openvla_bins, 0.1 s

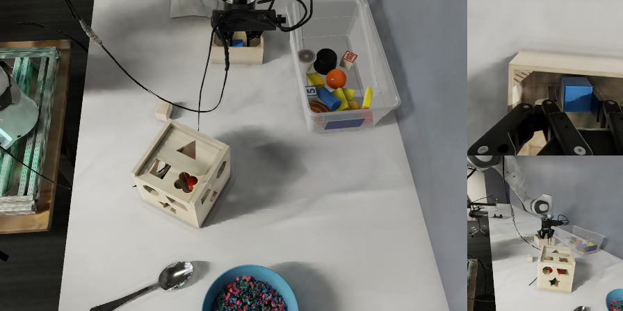R 15 -286 1108, 1 46 89, -100 5 -2, 39. Camera 884, 0 -46 -89

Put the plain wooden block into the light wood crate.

126 123 113 128 129 131 137
